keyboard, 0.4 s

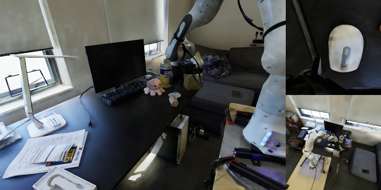R 219 423 971, -1 100 0, -69 0 -72, 88. Camera 504, -2 44 90, 100 5 0

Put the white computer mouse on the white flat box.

> f38
